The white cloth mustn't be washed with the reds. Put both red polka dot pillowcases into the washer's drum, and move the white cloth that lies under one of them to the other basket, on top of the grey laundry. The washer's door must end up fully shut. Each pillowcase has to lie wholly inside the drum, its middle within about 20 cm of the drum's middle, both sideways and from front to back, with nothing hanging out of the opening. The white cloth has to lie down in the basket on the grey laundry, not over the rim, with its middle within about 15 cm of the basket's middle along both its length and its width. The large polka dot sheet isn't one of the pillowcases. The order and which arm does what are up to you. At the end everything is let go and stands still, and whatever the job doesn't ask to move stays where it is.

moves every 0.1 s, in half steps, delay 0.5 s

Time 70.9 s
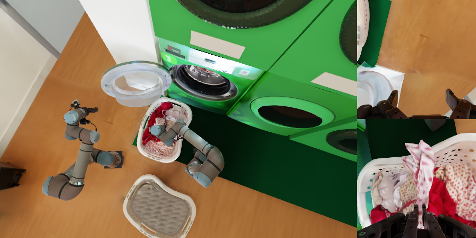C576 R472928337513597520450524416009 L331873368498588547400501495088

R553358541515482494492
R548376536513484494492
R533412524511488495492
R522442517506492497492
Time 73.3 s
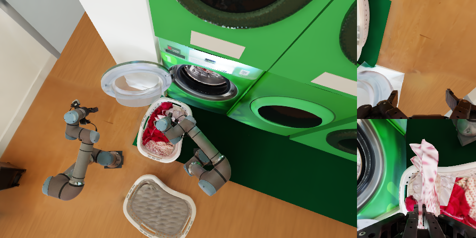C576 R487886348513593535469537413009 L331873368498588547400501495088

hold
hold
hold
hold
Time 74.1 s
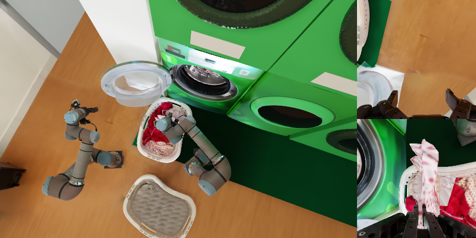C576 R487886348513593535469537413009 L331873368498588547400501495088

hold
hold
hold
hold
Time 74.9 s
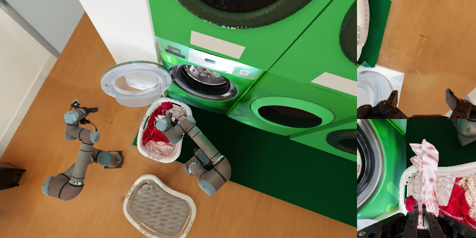C576 R487886348513593535469537413009 L331873368498588547400501495088

hold
hold
hold
hold
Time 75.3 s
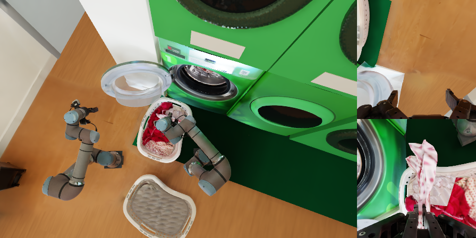C576 R487886348513593535469537413009 L331873368498588547400501495088

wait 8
R515490512508500497492
R527480526515498496492
R554460551529496492492
R576444572542494487492
R599426593555492483492
R618412607563490480492
R630406621569492476492
R639406632574494475492
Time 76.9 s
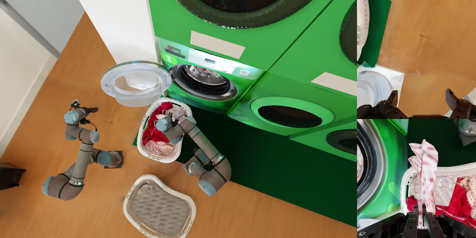C576 R488884350514591539469541414009 L331873368498588547400501495088

R642414641574496475492
R641424645572500475492
R641438650569504476492
R638450654565506476492
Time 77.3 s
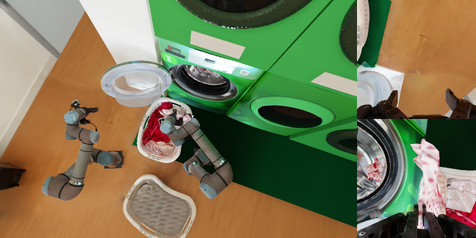C576 R498877360517581556475558423009 L331873368498588547400501495088

R634464658561510477492
R629474661559512479492
R622484666553514480492
R618490670549514482492
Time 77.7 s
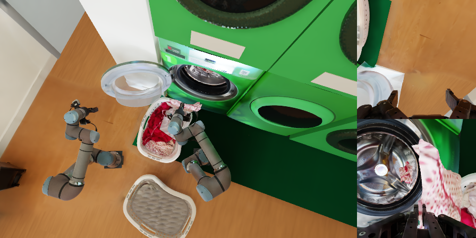C576 R514866377521559578483581444009 L331873368498588547400501495088

R612496673542514483492
R605502676536516486492
R598506682530516488492
R594510685526516489492
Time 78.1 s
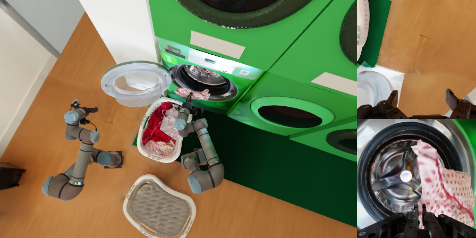C576 R529861397528534590490594467009 L331873368498588547400501495088

R589514688521516491492
R587516690517514492492
R583518692513514494492
R581518691511514495492
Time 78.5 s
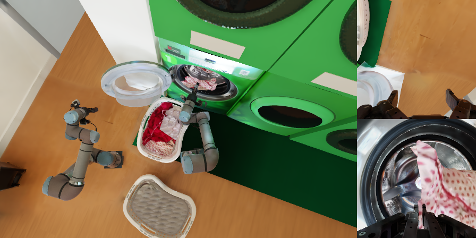C576 R543860418536515592495599486009 L331873368498588547400501495088

R579520693506512497492
R577520693504512499492
R575524693500510500492
R575528693498510502492
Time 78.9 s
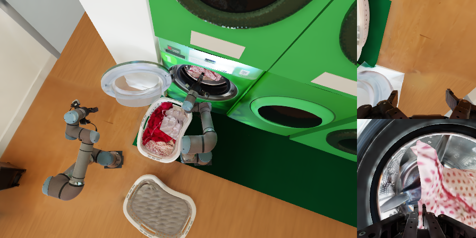C576 R553861440542505591498600496009 L331873368498588547400501495088

R573534692494510503492
R573538692491508505492
R571554688487508506492
R570566682483508510492
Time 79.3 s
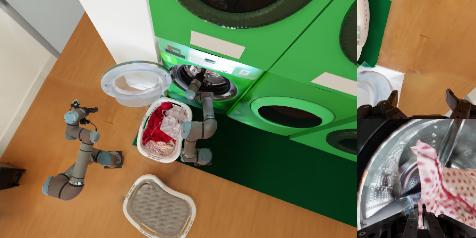C576 R562862463547501588499600499009 L331873368498588547400501495088

R556594650476508515492
R544618620470506518492
R527636574463506524492
R513648538459506525492
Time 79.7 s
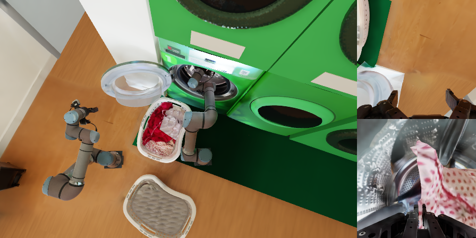C576 R571865486550503587498600497009 L331873368498588547400501495088

R501646506458504527492
R494644485456504529492
R490638470456504529492
R487626458456504529492
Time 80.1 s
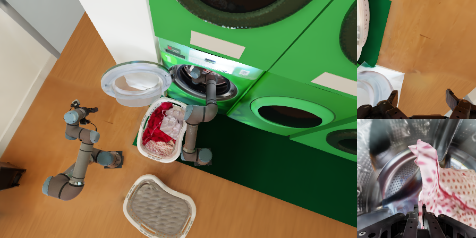C576 R578875505552514584493599488009 L331873368498588547400501495088

R486622452456502529492
R484620448456502529492
R484608452461502525492
R486596454465502524492
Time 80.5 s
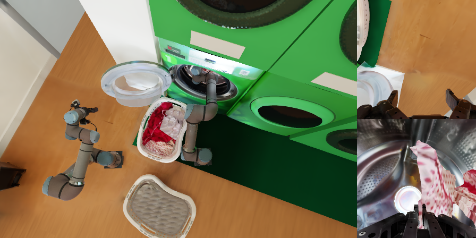C576 R578892508551534579482594472009 L331873368498588547400501495088

R490570467476502517492
R493546477484502512492
R498526486491502507492
R499512492
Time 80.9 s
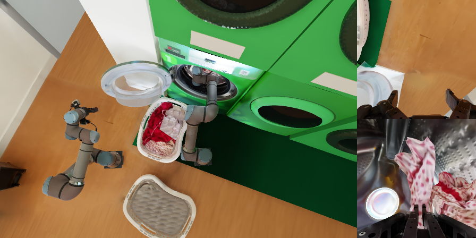C576 R576909502546555570470583454009 L331873368498588547400501495088

R500506496
hold
hold
R502500500500500500533
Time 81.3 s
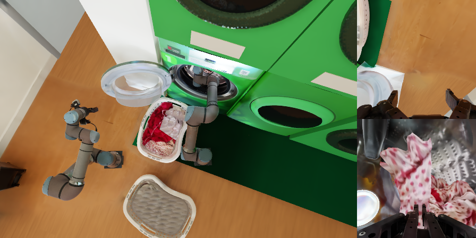C576 R575916499542564564464577446009 L331873368498588547400501495088

R502500500500500500533
R502498500500500500533
R500498500500500500533
R500498500500500500526
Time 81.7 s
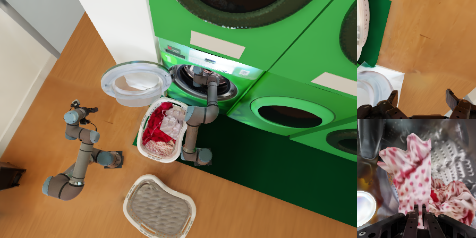C576 R575918498542566563463575445009 L331873368498588547400501495088

R498498500500500500511
hold
hold
hold
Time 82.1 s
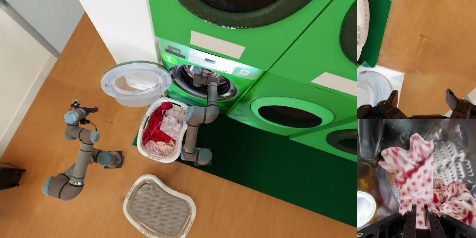C576 R575918498542566562463575445024 L331873368498588547400501495088

hold
hold
hold
hold
